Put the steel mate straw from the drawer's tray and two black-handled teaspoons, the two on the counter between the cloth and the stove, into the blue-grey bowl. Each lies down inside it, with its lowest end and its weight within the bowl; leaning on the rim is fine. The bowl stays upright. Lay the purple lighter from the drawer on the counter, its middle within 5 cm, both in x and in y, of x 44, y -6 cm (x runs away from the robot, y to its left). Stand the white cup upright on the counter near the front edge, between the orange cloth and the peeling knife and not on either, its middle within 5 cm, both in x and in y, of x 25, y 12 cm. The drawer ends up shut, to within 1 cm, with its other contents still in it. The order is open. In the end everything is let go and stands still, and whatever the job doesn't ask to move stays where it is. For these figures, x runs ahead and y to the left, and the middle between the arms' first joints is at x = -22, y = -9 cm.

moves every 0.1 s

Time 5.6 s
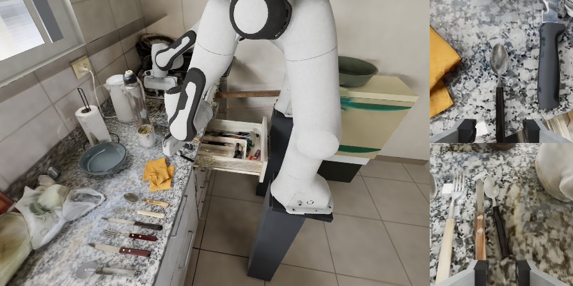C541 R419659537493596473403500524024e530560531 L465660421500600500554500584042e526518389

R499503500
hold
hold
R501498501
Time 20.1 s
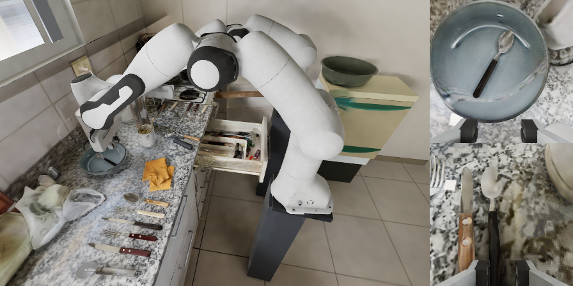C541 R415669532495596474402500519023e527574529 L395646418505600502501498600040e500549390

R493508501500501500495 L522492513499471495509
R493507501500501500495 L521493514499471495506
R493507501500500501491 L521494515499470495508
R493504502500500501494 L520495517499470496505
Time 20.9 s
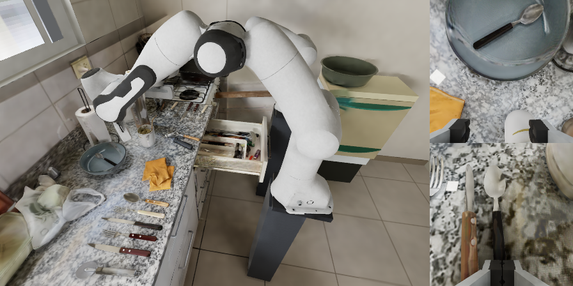C541 R415670531497596473402503519001e527577529 L406643428512599508447499585055e505542394

R494505502501500502505 L517498525500471499508
R494504502501500503505 L515499524500472499506
R494505502501500503505 L511500519500478500505
R494505502501500503505 L510500517500481500505
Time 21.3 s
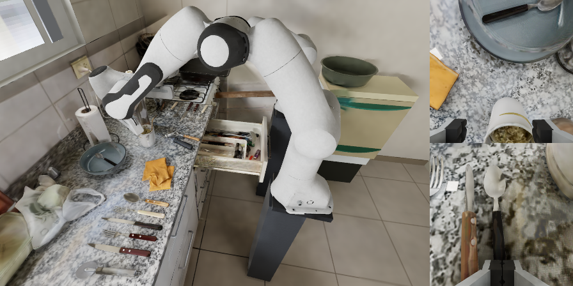C541 R415670531497596473402503519001e527577529 L411643434512598512428500569060e507540396

R494505502501500503505 L508500514500483501505
R494505502501500503505 L507499513499484501500
R494505502501500503505 L506499512499486501500
R494505502501500503505 L505499511499489501500
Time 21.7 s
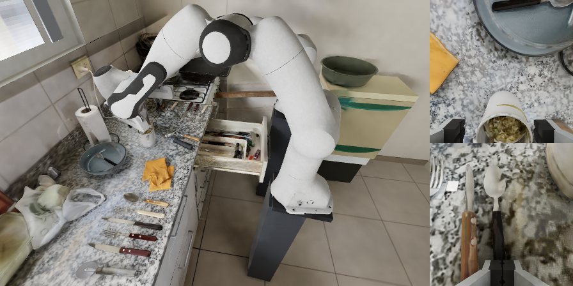C541 R415670531497596473402503519001e527577529 L413643437511598514419501559062e509539398

R494502502501500503505 L503499508499492501500
R494498502501500503505 L501499506499495501500
R494496502501500503505 L500499504499496501500
R494495502501500503505 L500499503499497501500
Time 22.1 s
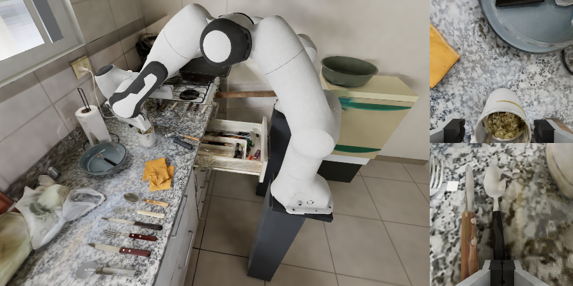C541 R415670531497596473402503519001e527577529 L413643438511598515417501556062e509538398

R494495502501500503505 L500499504499497501500
R494495502501500503505 L500499504499497501500
R494495502501500503505 L500500504
R494495502501500503505 L500500502
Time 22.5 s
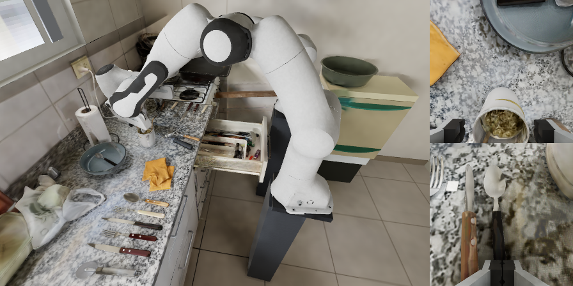C541 R415670531497596473402503519001e527577529 L413643439510598514416501554062e509538398

R494495502501500503505
R494495502501500503505
R494495502501500503524 L499500499500500500515
R494495502501500503524 L499500499500500500515
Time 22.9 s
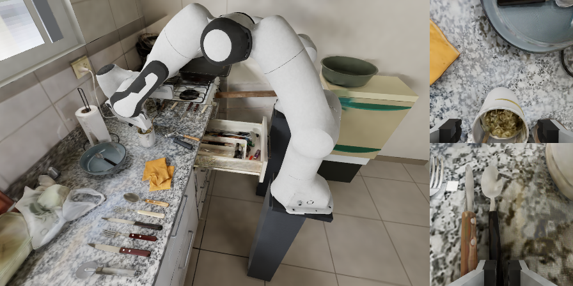C541 R415670531497596473402503519018e527577529 L413643439510598514416501554073e510538399

R494495502500500502514 L500500500500500500508
R494495502
R494495502
R494495502
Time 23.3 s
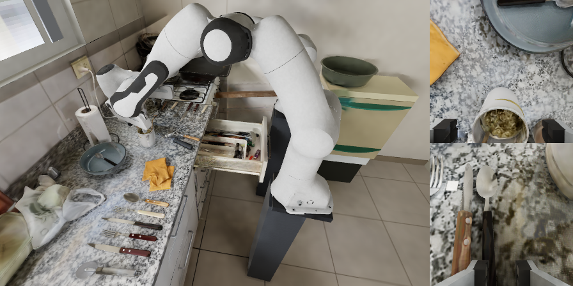C541 R415670532497596473402502519024e527577529 L413643439510598514416501554077e510538399

R494495501
R495495501
R496496501
R498497500
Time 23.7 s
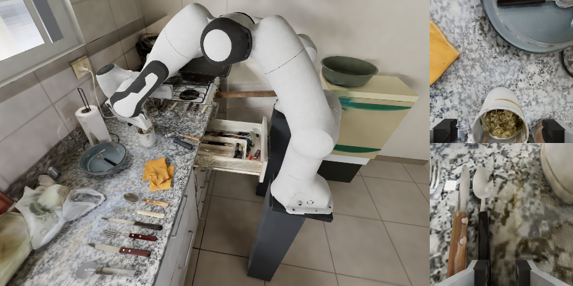C541 R413669532496596474402501519024e527577529 L413643439510598514416501554077e510538399

R499498500
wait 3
R500501499 L500512499
R500502499 L500523498
R500502500 L499524499
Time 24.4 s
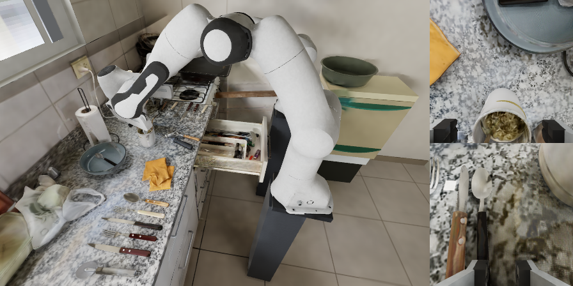C541 R413669532496596473402501519024e527578530 L414645439510599514416501554077e510538399

R500502500 L498528500
R499502500 L496529501
L495529501
R499501500 L494527501
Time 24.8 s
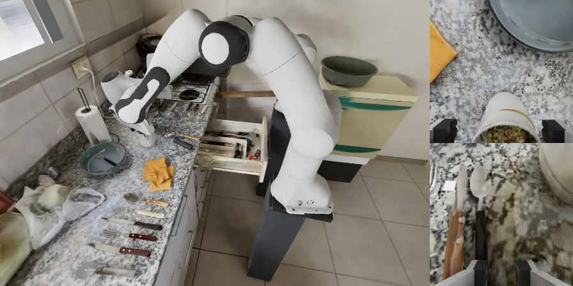C541 R413670532495596473402501519024e527579530 L415650438510599513415501553077e509540400

L494521502
R500501500 L494517503
L494515504
R500502500 L494516505
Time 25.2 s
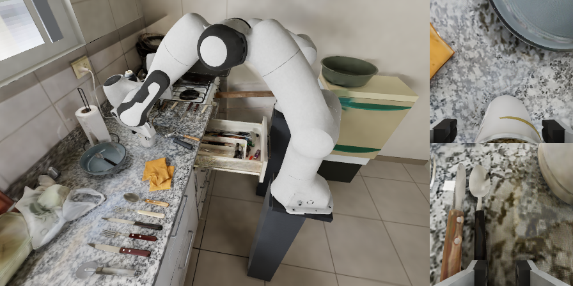C541 R412670532495596473402500519024e527579530 L415653438510599513415501553077e508542400

R500502500 L494517505
R500502500 L494517505
R500504500 L494515504
R501505500 L493513504
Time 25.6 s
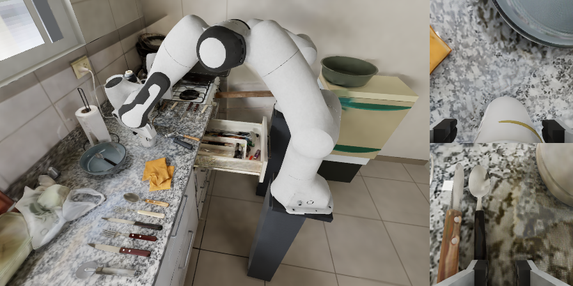C541 R412670532494596473402500519024e527580530 L416655439510599513416501554077e507542400

R501505499 L493510503
R502505499 L493509503
R502505499 L493509503
R503505499 L493509503
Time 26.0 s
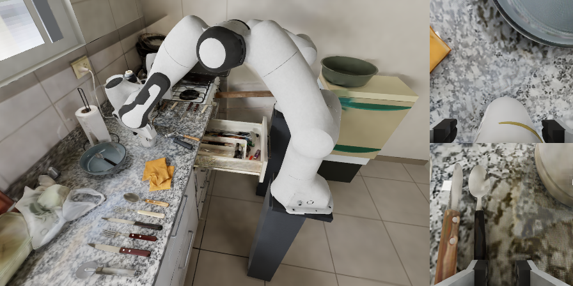C541 R412670532494596473402499519024e527581530 L416656439510599513416501554077e507543401

R503505499 L493509503
R503505499 L493507503
R503504499500500499495 L494504502
R503504499500500499495 L496501501
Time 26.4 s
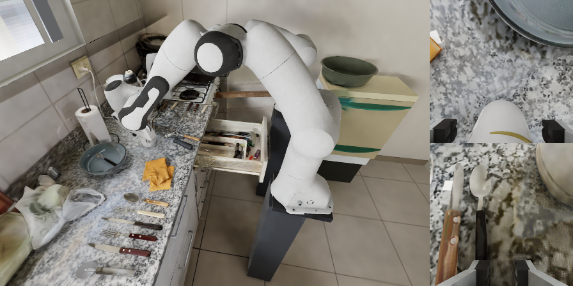C541 R412670532495596473402500519019e527581530 L414658440510599514415501553077e506545401

R502504500500500500491
R502504500501500500493 L501497500
R502504500501500500495 L502497500
R502504500 L503498499
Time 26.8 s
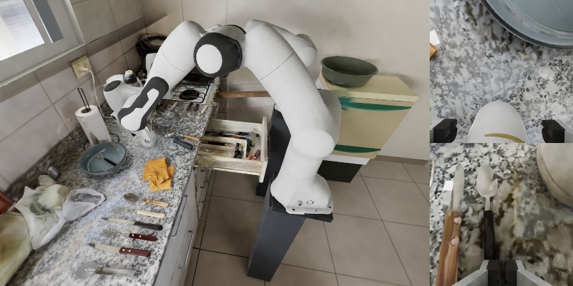C541 R412670532495596473402500518006e527581530 L413658440509599514416500554077e505546401

R502504500 L503498499
R502504500501501500496 L503498499
R502504500 L503498499
R502504500 L503498499
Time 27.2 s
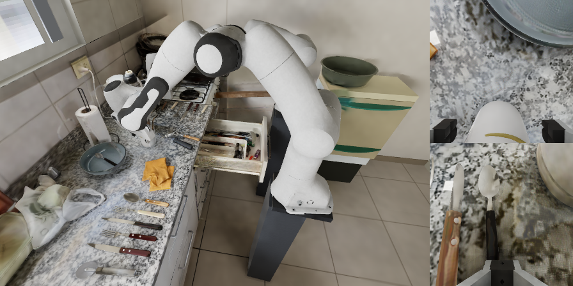C541 R412670532495596473402500519000e527581530 L414658440510598514416500554077e505546401

R502504500501500500506 L503498499
R502504500501500500506 L502498499
R502504500501500500505 L502498499
R502504500501500500505 L502498499
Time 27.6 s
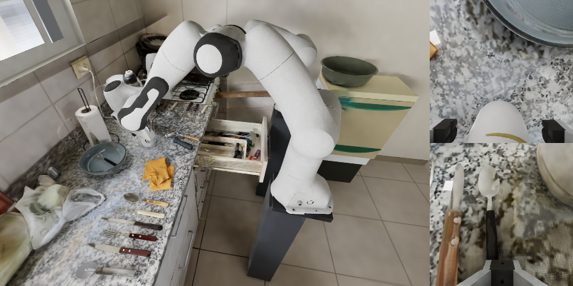C541 R412670532495596473402500519000e527581530 L414659440510598514416501554077e505546401

R502504500500500500505 L502498499
R502504500500500500505 L502498499
R502504500500500500505 L502498499
R502504500500500500505 L502499499
R502504500500500500505 L502499499
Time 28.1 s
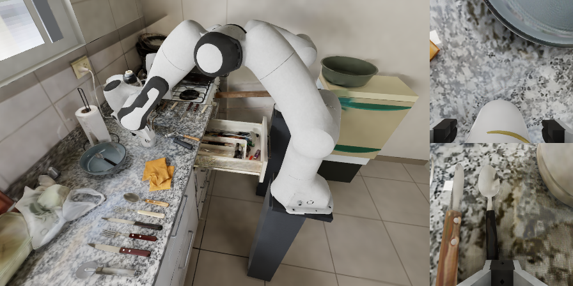C541 R412670532495596473402500519000e527581530 L414658440510598514416501554077e505546401

R502504500500500500505
R502504500500500500505
R502504500500500500505
R502504500500500500505
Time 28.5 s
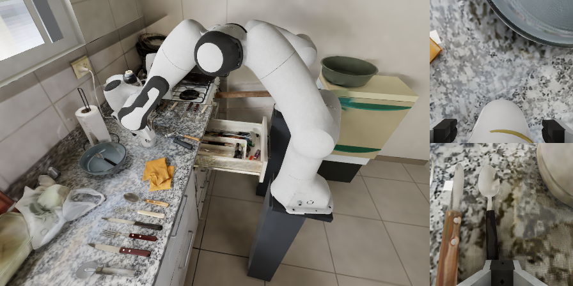C541 R412670532495596473402500519000e527581530 L414658440510598514416501554077e506545401

R502504500500500500505
R502504500500500500505
R502504500500500500505
R502500500500500500505 L502502506
R502496500500500500505 L505503513
R503492500500500500505 L507504516
R503488500500500500505 L508504518
R503488500500500500505 L508504517
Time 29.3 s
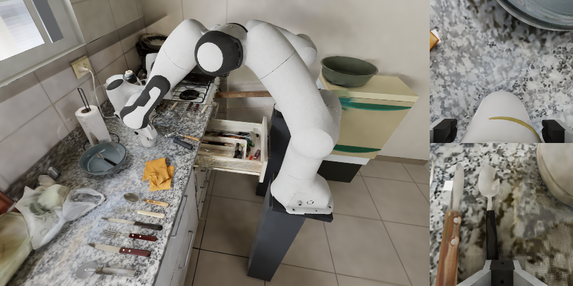C541 R412670532495596473402500519000e527581530 L416658443511598515417501555077e506545402

R503488500500500500505 L507504516
R503488500500500500505 L506505513
R503488500500500500505 L505506512
R504489499500500500505 L503505508499497501500
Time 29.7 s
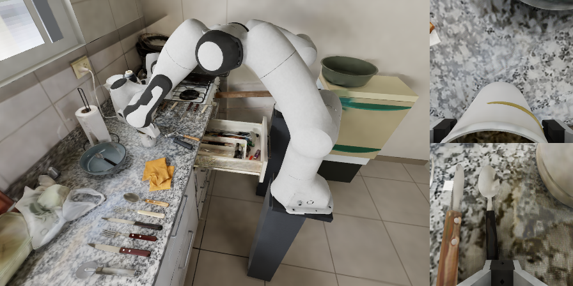C541 R412669532495596473402500519000e527580530 L419659446511598515417501556077e507545403

R505490499500500500505 L501504506499497501500
R505493498500500499528 L500503504499497502500
R504497499500500499528 L499503503499497502500
R503500499500500499517 L499503503499497501500
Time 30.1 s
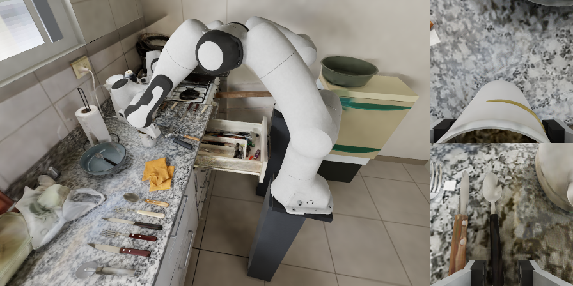C541 R413667532495596474402500519029e527576530 L419659447511598515417501556077e507545403

R502502499 L500502504499497501500
R501503500 L499502504
R500502500 L499502503
L499502501
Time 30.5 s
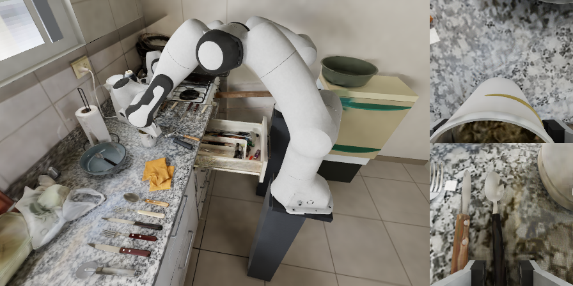C541 R413667532496596473402501519029e527576530 L419659448510598515416500554077e507545404

L499502499
R499502500 L498502498500500500495
R499504500 L498502498500500500495
R499506500 L498501498500500500493
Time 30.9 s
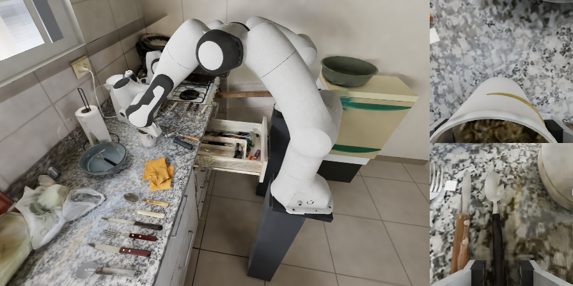C541 R413667532496596473402501519029e527576530 L419660448510598515416500554075e507545404

R499508500 L498501498500500500495
R499510499 L498501498500500500495
R498511499500499501500 L498501498500500500506
R498512499 L499501498
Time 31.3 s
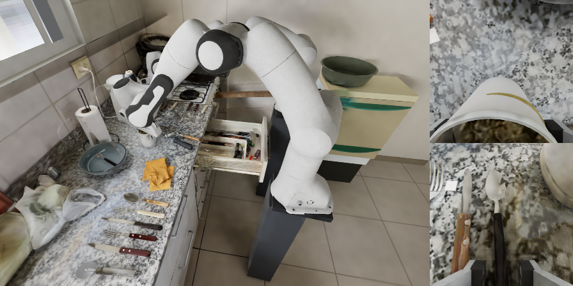C541 R414668532496596473402501519029e527576530 L419660448510598515416500554075e507545404

R497513499 L499501499
R497514499
R497514499
R496512499
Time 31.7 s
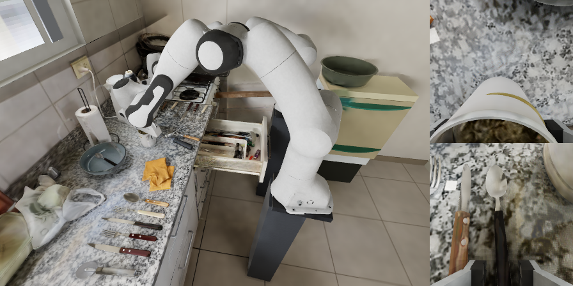C541 R414670532496596474402502519029e527577530 L419660447510598515416500554075e507545404

R495509499
R495507499
R495506500
R495506500
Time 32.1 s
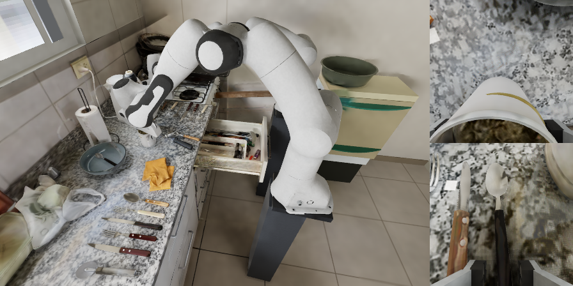C541 R414671531496596474402501519029e527578530 L419660447510598515416500554075e507545404

R495506500
R495504500
R496503500
R497503500
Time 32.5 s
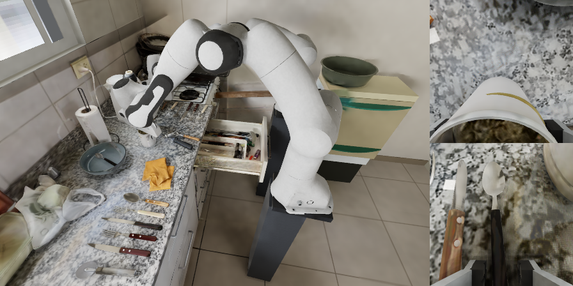C541 R413671532495596474402500518028e527579530 L419660447510598515416500554075e507545404

R499503500
R500503500
R501503500
R501503500
R501503499
R501503500
R501503500
R501503500
R501503500
R501503500
R501504499 L501490499
R502504499 L502478498
R502504499500499499495 L507472492500502500500
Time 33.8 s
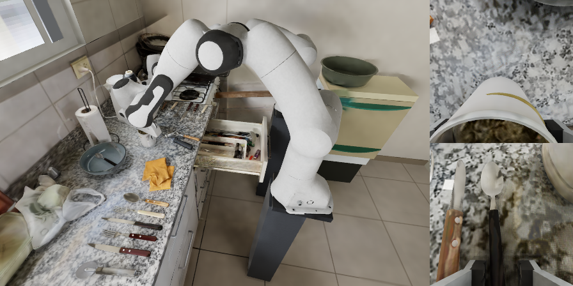C541 R413671532495596474402500518027e527580530 L419659447510598515416500554075e507545403

R502504499500499499495 L512467487
R502504499500499499493 L523466476500505500500
R502504500500500500493 L534467466499507499500
R502504499500500500495 L538470463499508499500
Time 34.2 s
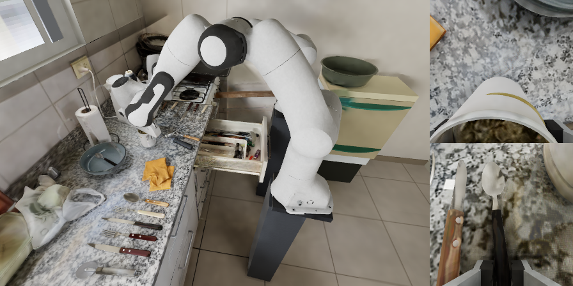C541 R413671531496596473402500517014e527580530 L421656443511598514418500557075e509541402

R502504500500500500494 L544474461499508500500
R500500500500500500495 L500500500500500500500
R500500500500500500495 L500500500500500500500
R500500500500500500495 L494501507
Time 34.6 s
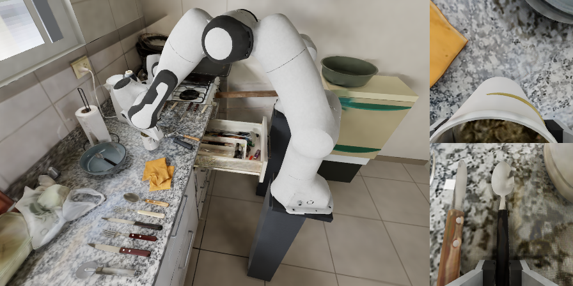C541 R413671531496596473401500517012e527580530 L425656438512598514420501560075e511537399

R500500500500500500506 L496499505
L497495502
L497492501
L498490500
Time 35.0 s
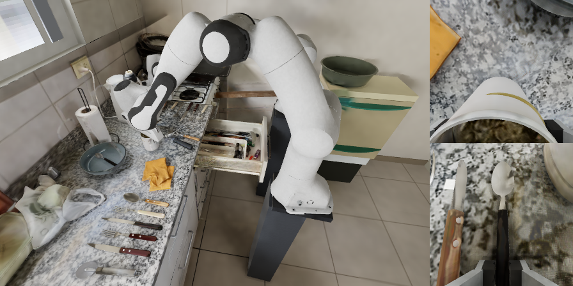C541 R413671531496596473401500517012e527580530 L424658439512598514421501561075e510539400

L498489500
L500490500
L501492499
L503493499
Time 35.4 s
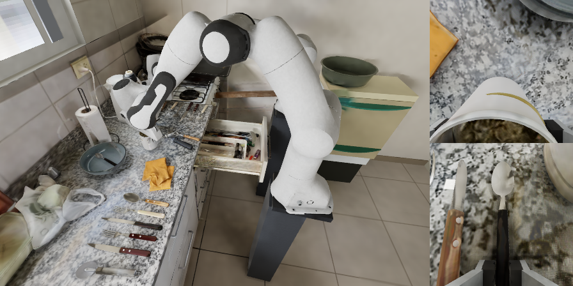C541 R413671531496596473401500517012e527580530 L423657439511598514420500560075e510539400

L504494498
L504495498
L504496498
L504498498
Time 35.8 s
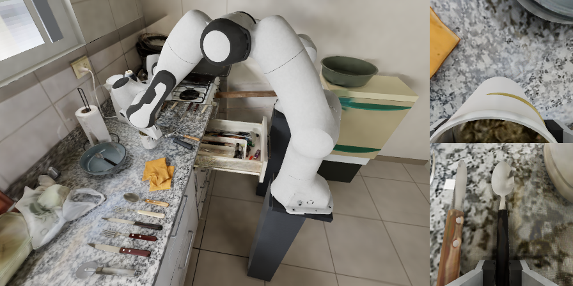C541 R413671531496596473401500517012e527580530 L423655440511598514420500560075e510538400

L504500497
L503501498
L502501498
hold
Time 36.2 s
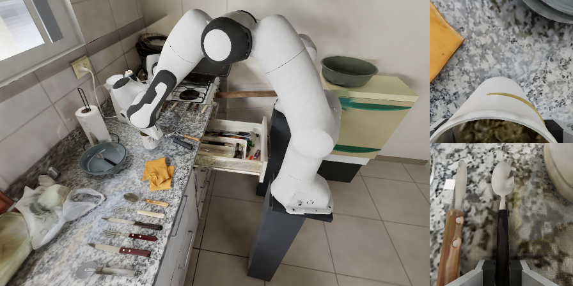C541 R413671531496596473401500517012e527580530 L424655439512598514420501560075e511537399

hold
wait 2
R501495501 L511495492500503501500
R502491502 L522491484500505501500
R502487503 L531487477500507501500
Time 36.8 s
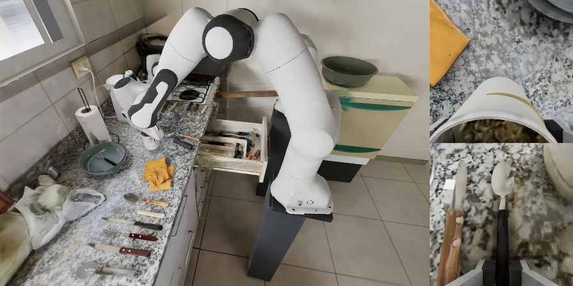C541 R413671532496596473401500517012e527580530 L427655437512598513421502561075e512535398

R503482504 L539486474501508502500
R504478505 L544486473501508502500
R506474505 L546488475501508502500
R509470504500501499500 L548492477501508501500
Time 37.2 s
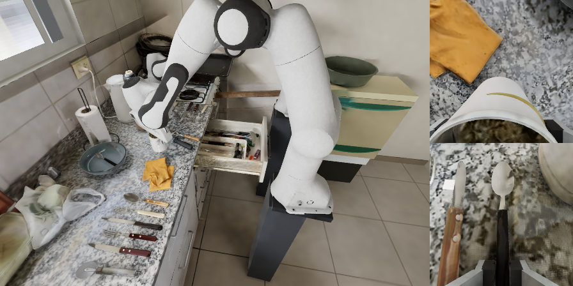C541 R412669533494596473402499518012e527579530 L439651430513598512424502565075e519526395

R514467504500503499500 L549495480501508501500
R517467503500505498500 L548497483502507502500
R522463503500508498500 L545501487502507502500
R526462502500509497500 L540503489502506502500
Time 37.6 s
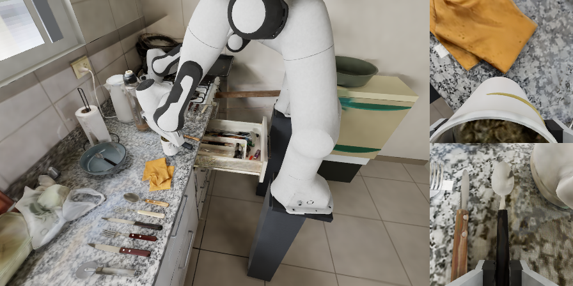C541 R413664534493596474402498521012e528572531 L452651424514599510428503569075e525520392

R526466501500509497500 L530503493502505502500
R524473500499507497500 L519504496502504502500
R520480500499505498500 L510505499503503502500
R517485500499504498500 L503510501503502502500
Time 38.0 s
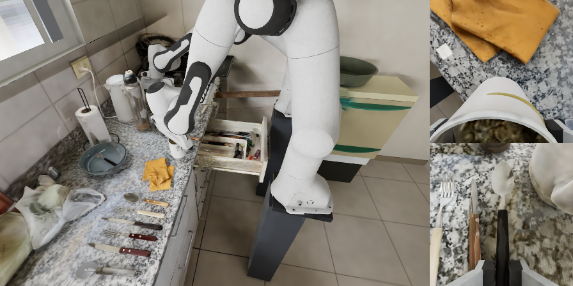C541 R416659534493597475403499524012e529565531 L460653421513599509430503571075e528517390

R514488500499504498500 L499513502503501501500
R513489500499504498500 L497514503503501501500
R512488501499504499500 L495516503503501501500
R512488500499503499500 L494518504503501501500
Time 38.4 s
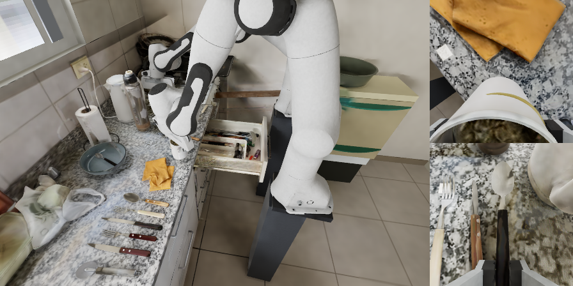C541 R416657534491596475404498526012e530562531 L461654421513599509430503572075e528518391

R512492500 L493520504503500501500
R512497500 L493521504503500500500
R511504500 L493521504504500500500
R508508499 L492518505504500500500
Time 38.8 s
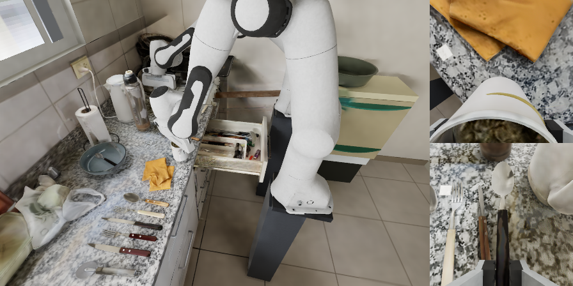C541 R419654535492596474404500528012e531558531 L462657421513599509430503572075e527519391

R503509499 L491515505504500501500
R499506499 L490512505503500501500
R496502499 L490510506503500501500
R495501499 L490510506503500501500
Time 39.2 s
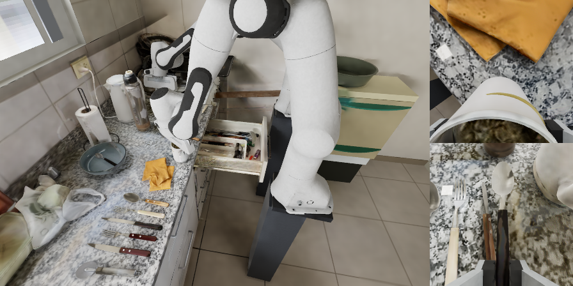C541 R420656534493596474404501528012e531557531 L462658421513599509430502572075e526519392

R495501499 L490510506503500501500
R496501500 L491509505503501500514
R496501500 L493508503
R496501501 L495505502
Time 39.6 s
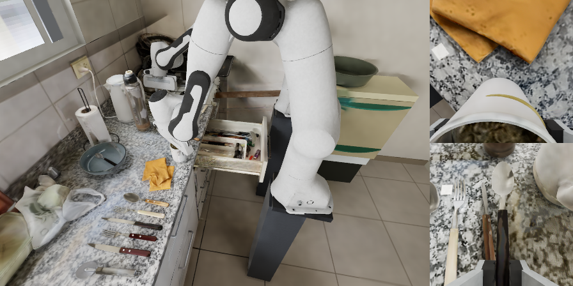C541 R420656534493596475404500528012e531557531 L460660422513599512431500572075e524521392

R496501501 L497502501
R497502501
R498502500 L502499500
R499503500 L503499500
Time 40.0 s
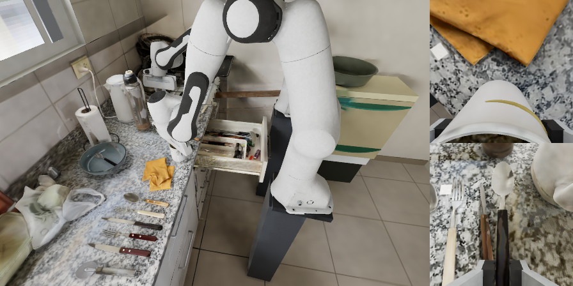C541 R419655534492596475404500528012e531558531 L459661422513598512431500572075e523522392

R499502500 L503499499
L503499499
L503499499
L503499499
